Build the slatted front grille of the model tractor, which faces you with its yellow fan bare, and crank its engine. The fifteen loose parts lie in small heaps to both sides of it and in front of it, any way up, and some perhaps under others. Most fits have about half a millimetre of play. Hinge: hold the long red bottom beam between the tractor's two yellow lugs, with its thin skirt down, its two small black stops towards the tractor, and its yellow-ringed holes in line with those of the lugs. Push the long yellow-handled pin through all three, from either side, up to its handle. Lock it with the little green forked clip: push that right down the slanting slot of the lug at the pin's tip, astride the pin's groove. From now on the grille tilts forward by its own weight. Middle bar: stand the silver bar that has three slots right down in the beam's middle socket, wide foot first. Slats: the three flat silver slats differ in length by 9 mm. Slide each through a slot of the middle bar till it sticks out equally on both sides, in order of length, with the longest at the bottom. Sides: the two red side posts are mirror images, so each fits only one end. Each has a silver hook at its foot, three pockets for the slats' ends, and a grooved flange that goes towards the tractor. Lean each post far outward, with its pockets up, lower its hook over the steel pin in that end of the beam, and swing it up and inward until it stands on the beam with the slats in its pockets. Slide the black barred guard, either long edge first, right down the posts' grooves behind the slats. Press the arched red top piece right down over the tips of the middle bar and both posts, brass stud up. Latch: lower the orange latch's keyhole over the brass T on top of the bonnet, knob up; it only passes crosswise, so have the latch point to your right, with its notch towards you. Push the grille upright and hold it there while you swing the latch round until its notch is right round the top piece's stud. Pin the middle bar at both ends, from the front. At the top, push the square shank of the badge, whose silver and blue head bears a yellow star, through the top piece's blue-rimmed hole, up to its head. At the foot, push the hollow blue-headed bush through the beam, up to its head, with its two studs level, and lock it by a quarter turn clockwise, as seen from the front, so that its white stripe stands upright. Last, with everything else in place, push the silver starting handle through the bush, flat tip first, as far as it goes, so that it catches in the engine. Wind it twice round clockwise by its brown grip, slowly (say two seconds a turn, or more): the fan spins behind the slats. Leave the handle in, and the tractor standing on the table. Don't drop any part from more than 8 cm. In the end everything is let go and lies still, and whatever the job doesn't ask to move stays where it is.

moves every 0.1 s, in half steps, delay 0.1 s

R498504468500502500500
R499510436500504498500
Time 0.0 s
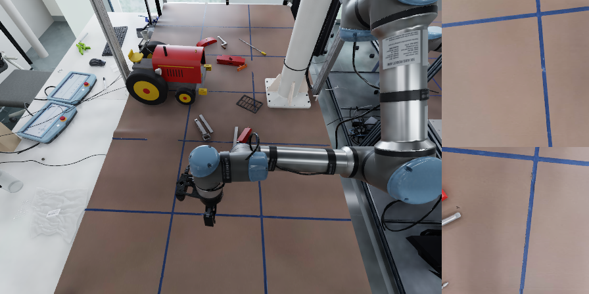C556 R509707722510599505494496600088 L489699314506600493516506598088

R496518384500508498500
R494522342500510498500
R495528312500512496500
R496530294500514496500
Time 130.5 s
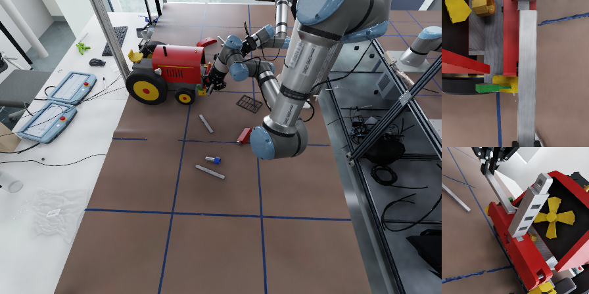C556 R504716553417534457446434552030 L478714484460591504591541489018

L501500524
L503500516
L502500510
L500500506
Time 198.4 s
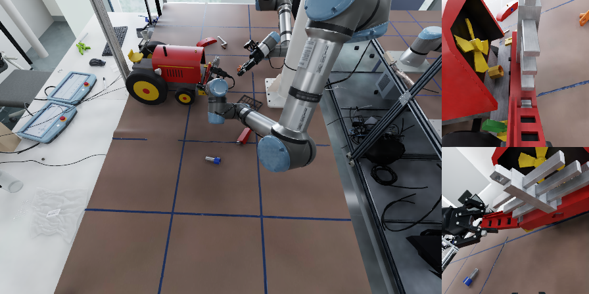C556 R523720525431534436470567568024 L477715488478568570591540490040

L498506502
hold
hold
hold
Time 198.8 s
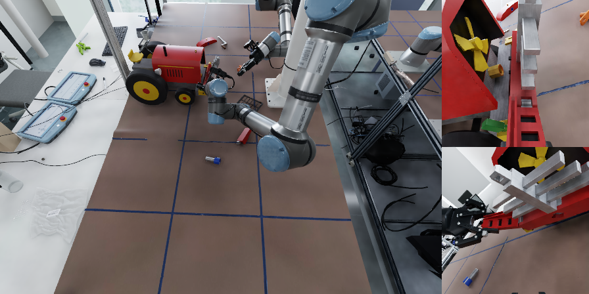C556 R523720525431534436470567568024 L477716488478568570591540490040

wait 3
L502496502494498500490
L504494502490496500490
L506490502486494501490
L506488504482492503490
L508488504480490503490
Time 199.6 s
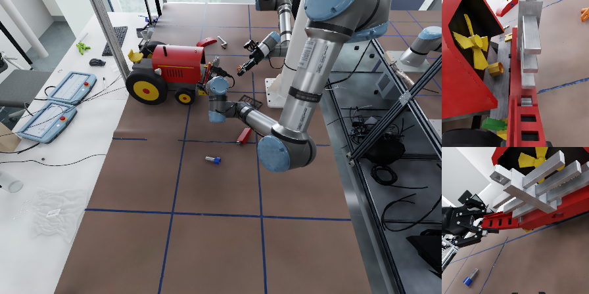C556 R523720525431534436470567568024 L477715488477571567591540490040

L508486506478490503490
L508484508474488503490
L510484508470488503490
L510482509466486504490
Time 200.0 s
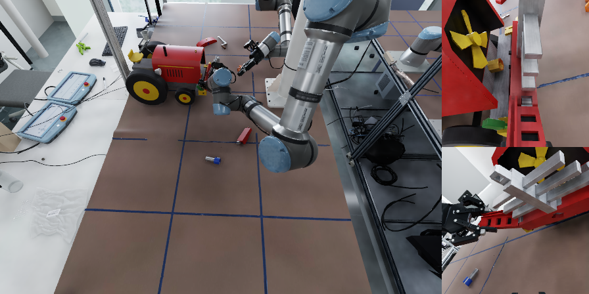C556 R523720525431534436470567568024 L478714489473577558591540490040

L511480511464484504490
L513480513460484504490
L513480515458482504490
L511484513466486504490
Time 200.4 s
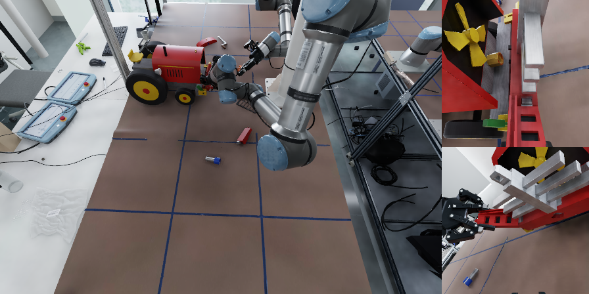C556 R523720525431534436470567568024 L479712490468584544591540490040

L511484515466486504490
L511484517464486504490
L509486516470488503490
L511486517466486504490
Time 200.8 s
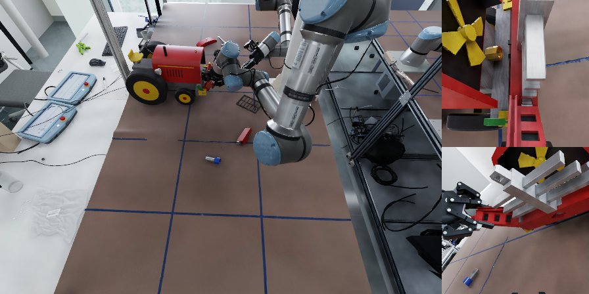C556 R523720525431534436470567568024 L480710492464589529591540490040

L511486519464486504490
L509488518470486503490
L509488520466486504490
L509488522464484504490
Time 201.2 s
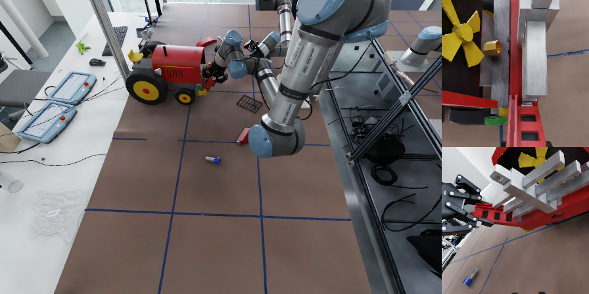C556 R523720525431534436470567568024 L481708494462591514591540490040

L509490518470488503490
L509490520468486504490
L509492520468486504490
L507492520466486504490
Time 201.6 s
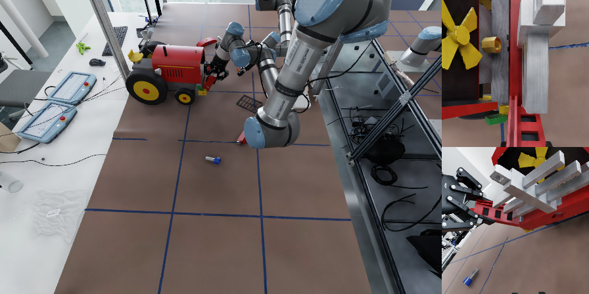C556 R523720525431534436470567568024 L481707496460592500591540489040

L507492522466484504490
L507494520466486504490
L507494520468486504490
L505496518472488503490
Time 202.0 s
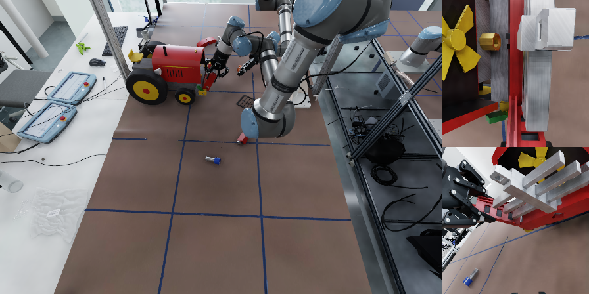C556 R523720525431534436470567568024 L482706499459590484591540489040

L505496516474490503490
L505498516478490501490
L505498514480492501490
L504498510486494501490
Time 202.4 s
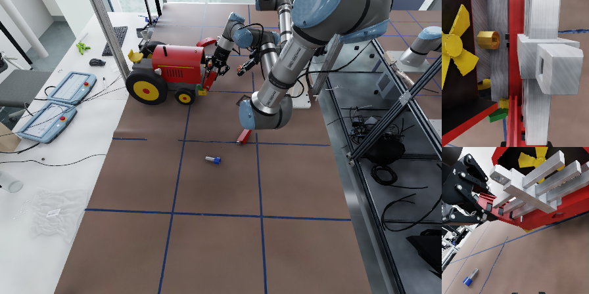C556 R523720525431534436470567568024 L483706501459587473591540489040

L502500508490496500490
L502500504494498500490
hold
hold
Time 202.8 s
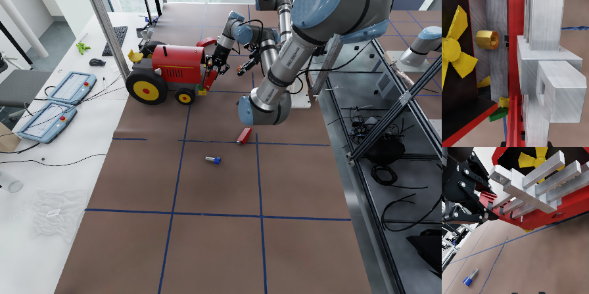C556 R523720525431534436470567568024 L483705501459586469591540489040

hold
hold
hold
hold
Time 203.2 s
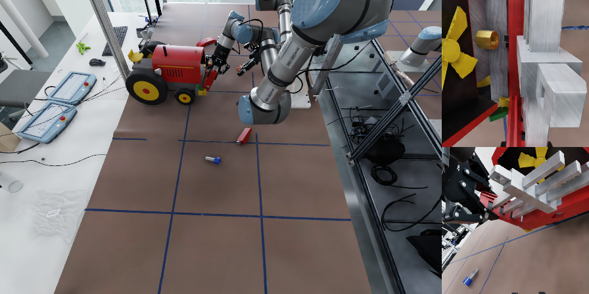C556 R523720525431534436470567568024 L483705502459586469591540489040

hold
L502500500500498502490
L502502502498498504490
L502502504496496504490
L502500504492496504490
L502500506492496502490
L502500506490496502490
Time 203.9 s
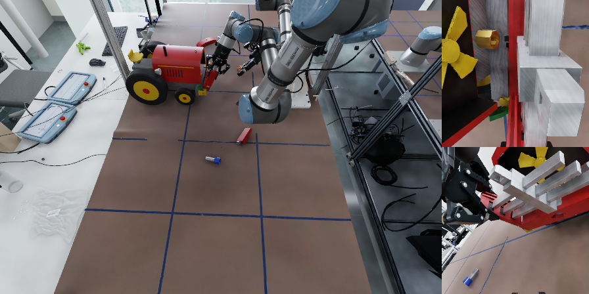C556 R523720525431534436470567568024 L483705502458584466591541490040

L502500506492496500490
L500500506492496500490
L500500506490496500490
L500500506490496500490
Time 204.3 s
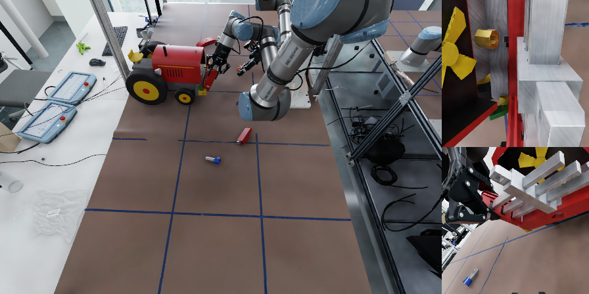C556 R523720525431534436470567568024 L483705503458583462591541490040

L500500508490494500490
L500500506492496500490
L502500506492496500490
L502500506492496500490
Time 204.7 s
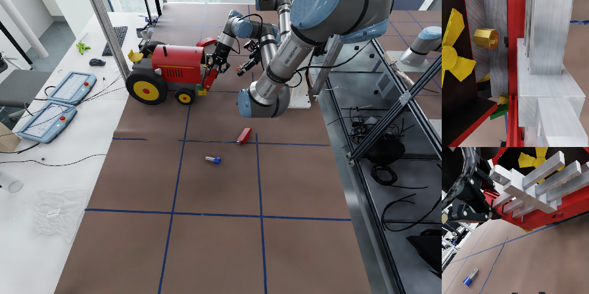C556 R523720525431534436470567568024 L483705504459581458591541490040

L502500506490496502490
L500500508490496502490
L500500506490496502490
L500500506494496500490
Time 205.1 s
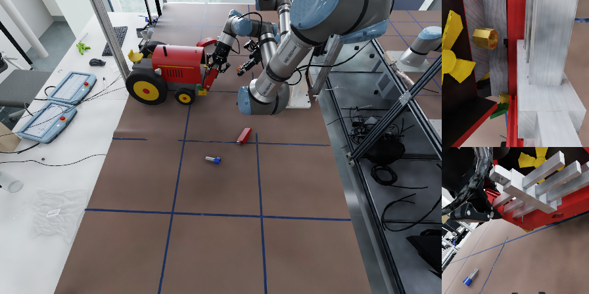C556 R523720525431534436470567568024 L484705504459578454590541489040

hold
hold
hold
hold
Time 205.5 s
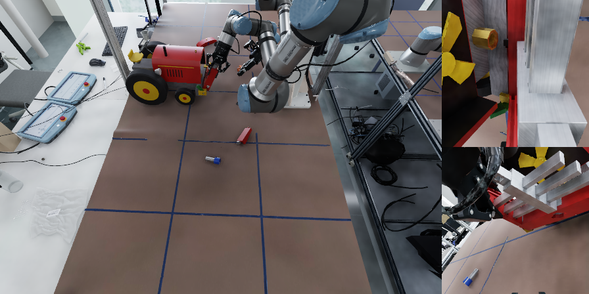C556 R523720525431534436470567568024 L484705505459578452591541490040

hold
hold
L500500500500500500514
L500500500500500500510
L500500500500500500510
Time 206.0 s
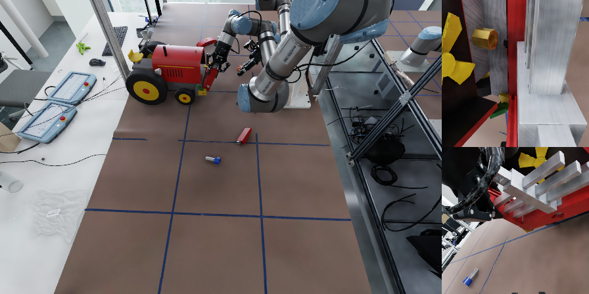C556 R523720525431534436470567568024 L484705505459578452591541490040

L500500500500500500510
L500500500502500500510
hold
hold
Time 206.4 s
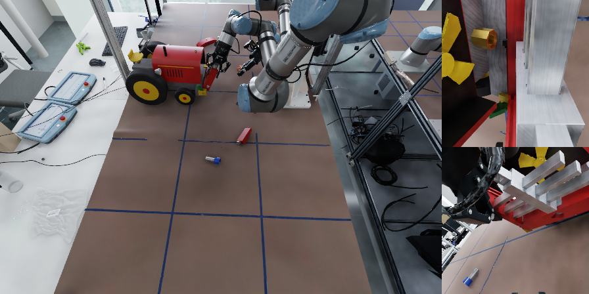C556 R523720525431534436470567568024 L484705505460578452591541490050

hold
hold
L498502496
L498500496
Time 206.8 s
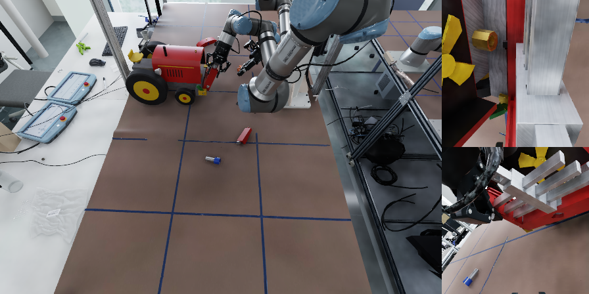C556 R523720525431534436470567568024 L484705505459578452591541490050

hold
hold
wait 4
L513474517
L528450533
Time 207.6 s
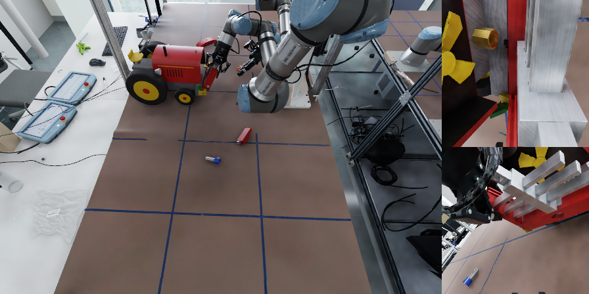C556 R523720525431534436470567568024 L484705504460578452591541490050

L551406556
L572372573500502498500
L577394510505506488500
L577424444509510480500
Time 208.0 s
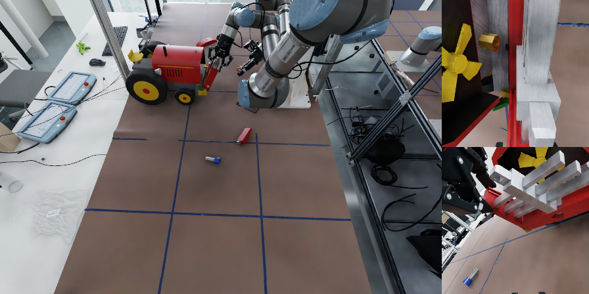C556 R523720525431534436470567568024 L489694510460578452591541490050

L572472378515514471500
L566510333516516467500
L559538309518518465500
L556554299520520465500
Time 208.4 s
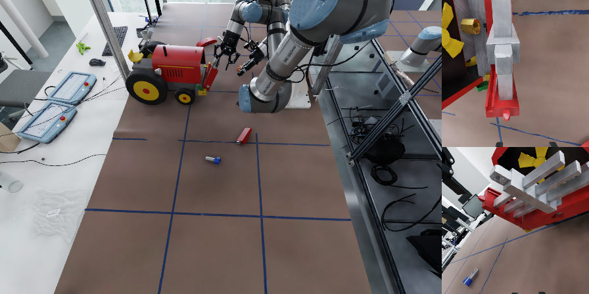C556 R523720525431534436470567568024 L498692496467585459594530487050

L558568299522522465500
L558578299522522467500
L561588305524524467500
L561594307524526469500
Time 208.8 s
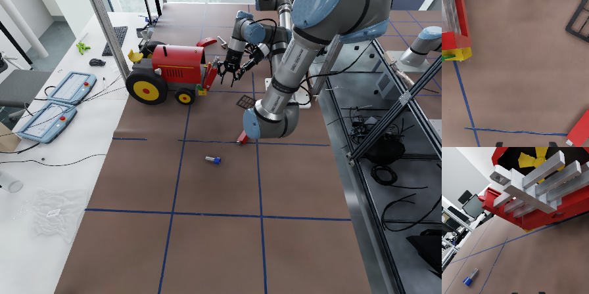C556 R523720525431534436470567568024 L504701471477592469596517480050

L563604313526530469500
L565610319526532469500
L570620326529534471500
L572626332531536470500
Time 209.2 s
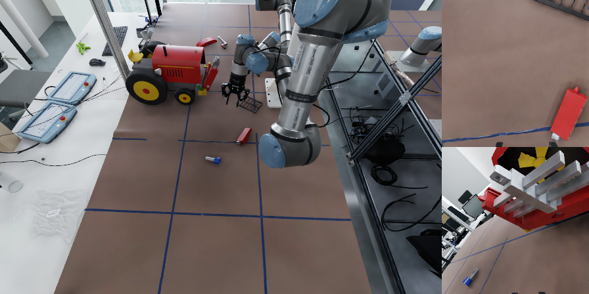C556 R523720525431534436470567568024 L512714449487597481595507470050

L570640344533538472500
L569652354533538472500
L553644393525528479500
L538632426517520485500
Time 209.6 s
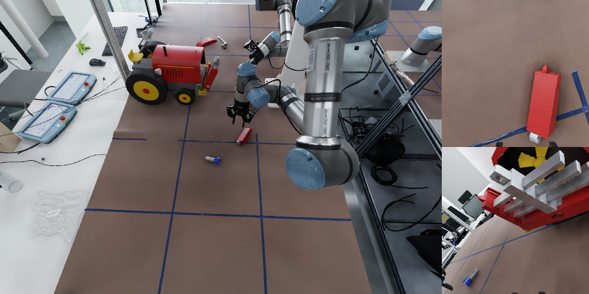C556 R523720525431534436470567568024 L520731431496600496590501456050

L524594457510512492500
L515562477504506496500
L508534490
L504518494
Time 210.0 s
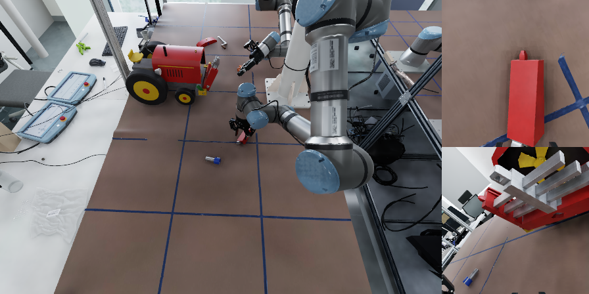C556 R523720525431534436470567568024 L522742426500600500588500452050

L502510498
L502506498
hold
hold
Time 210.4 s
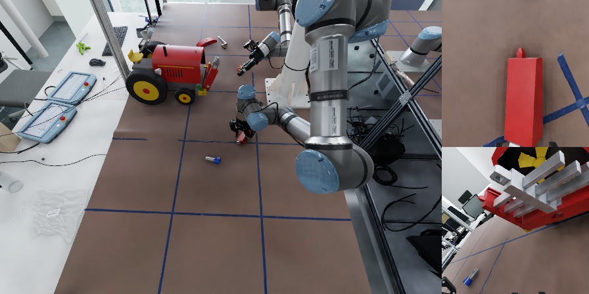C556 R523720525431534436470567568024 L522743426500600500588500452050

hold
hold
hold
L502502506500500500512
L507504512500498500512
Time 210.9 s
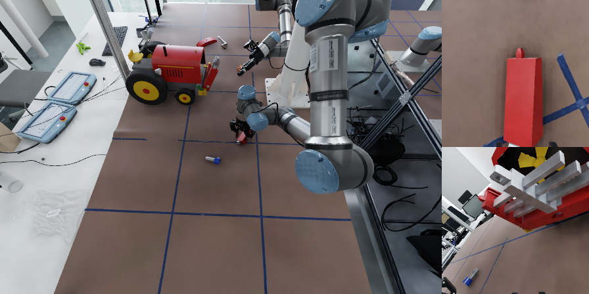C556 R523720525431534436470567568024 L523743426500600500588500452050

L509508518500498500512
L511510521502498500512
L511514523502498500506
L509518522
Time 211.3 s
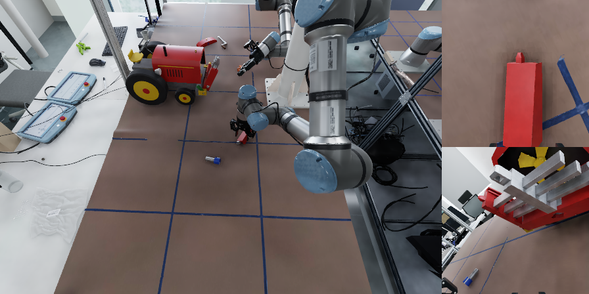C556 R523720525431534436470567568024 L524744427500600500588500453062

L507520520
L507524516
L505526512
L502528508
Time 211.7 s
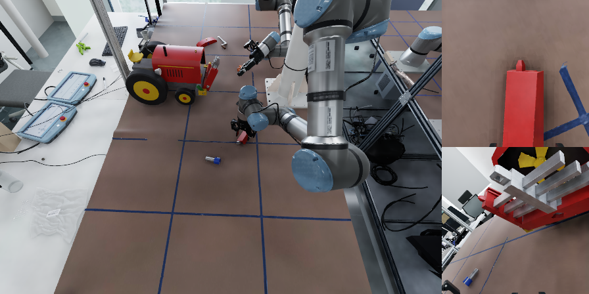C556 R523720525431534436470567568024 L525747429500600500588500453062

L500528506
L500528504
L500528504
L500528504
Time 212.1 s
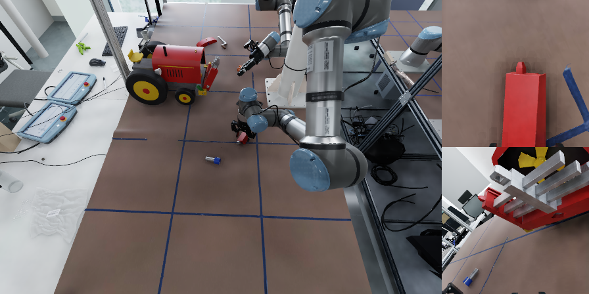C556 R523720525431534436470567568024 L525750429500600500588500453062

L498526504
L498522504
L498514504
L498508504
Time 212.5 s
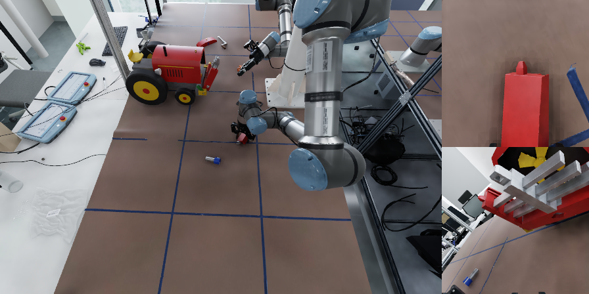C556 R523720525431534436470567568024 L525753429500600500588500453062

L500504504
hold
hold
hold
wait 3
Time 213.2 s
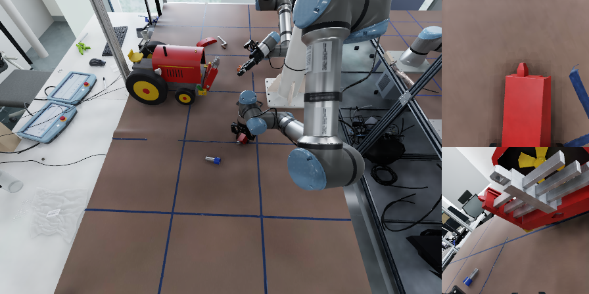C556 R523720525431534436470567568024 L525754430500600501588500453062

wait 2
L500500498500500500460
L500500498500500500460
L500500498500500500460
hold
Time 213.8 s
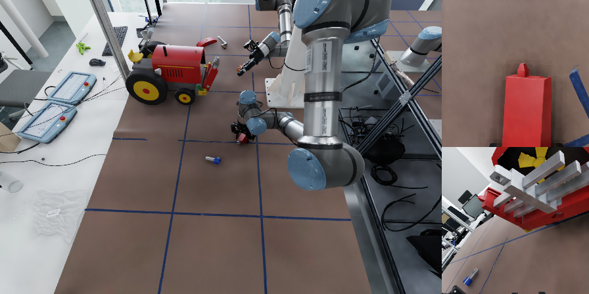C556 R523720525431534436470567568024 L525754430500600501588500453053

L500500498498500500460
L500500498498500500460
L500500498498500500460
L500500498500500500460
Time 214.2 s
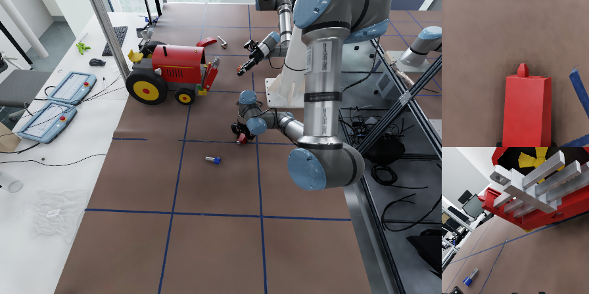C556 R523720525431534436470567568024 L525754430500600500588500453049

hold
hold
hold
hold
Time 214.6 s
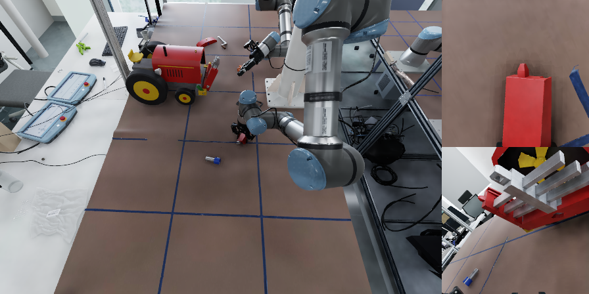C556 R523720525431534436470567568024 L525754430500600501588500453049

hold
hold
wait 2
R498486490502490502527 L500468500
R495470482504480504527 L500436500
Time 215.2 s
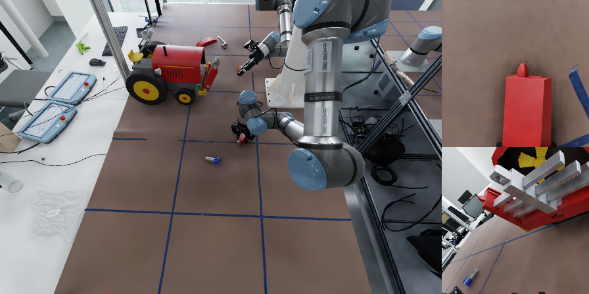C556 R523720525431534436470567568024 L525754430500600501588500453049

R490446468506464506527 L495392522506492500490
R486426459506450506527 L492356544512486499490
R484412453508442508517 L484344583524472497490
R483406449508438508500 L478342615532462496490
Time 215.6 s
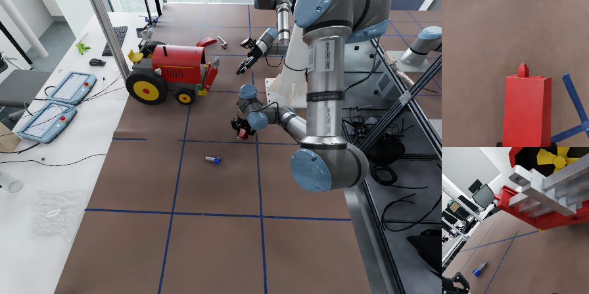C556 R521713521441535427459565564052 L524741433500600504590501456049

R485402449508436510500 L473346639540454492490
R485402449509434512500 L470348658544450492490
R485400447509434514500 L468350666545450488490
R485400449509434514500 L468350670545450486490
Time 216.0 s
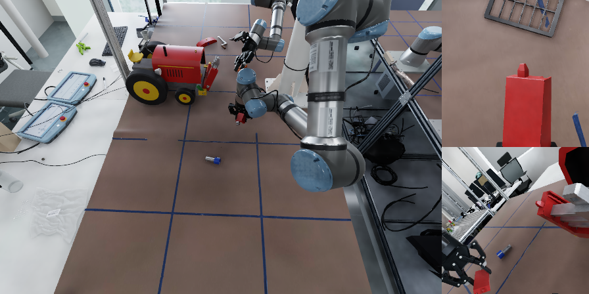C556 R519702514461536415440561553052 L521723449501598520597504475049

R485400449509434516500 L466350670543452484490
R483400449509432516500 L466350670543454482490
R486412457507442514500 L471368648537462484490
R488428465507450512500 L476388625531470484490
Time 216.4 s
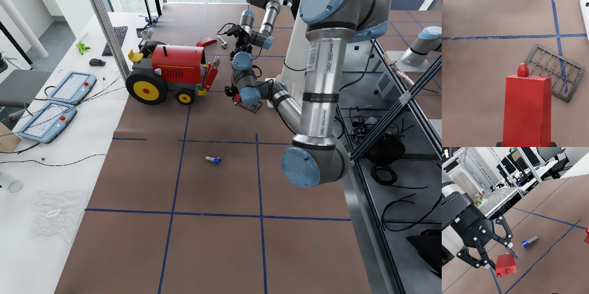C556 R518690508484537409424555536052 L517706469501593537600500496049

R491450476504466508500 L484422587521480489490
R495470486502478506500 L491450557514488493490
R496484492502488504500 L495472530508494498490
R498492496500494502500 L497486516
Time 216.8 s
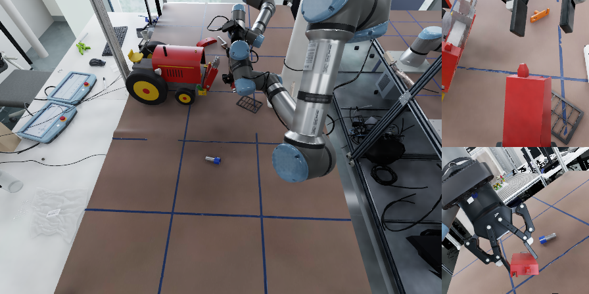C556 R517685505495538408418552526052 L515697479502589545600496504049

R498496498 L498492508
L498494506
L498496504
hold
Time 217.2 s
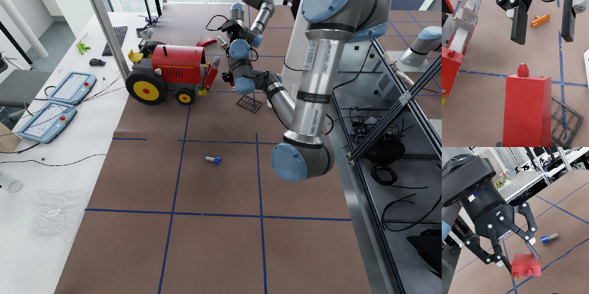C556 R517684505496538408418551525052 L515696480502589546600496504049

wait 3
R495502476
R488506453
R484510429
R484516415
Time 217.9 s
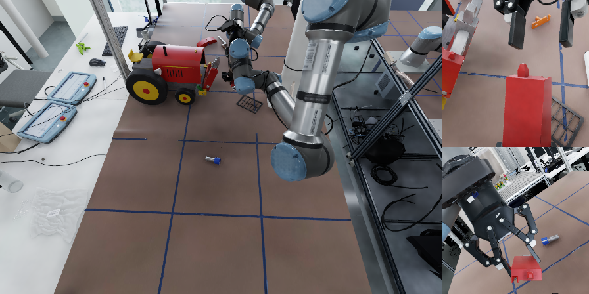C556 R515684502496538408418551525052 L515696480502589546600496504049

R488522409
R490528408
R494528420
R497524432
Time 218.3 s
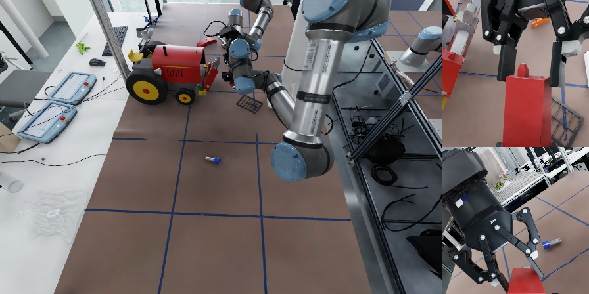C556 R513687491496538408418551525052 L515696480502589546600496504049

R500520450
R502514462
R503510476
R503506484
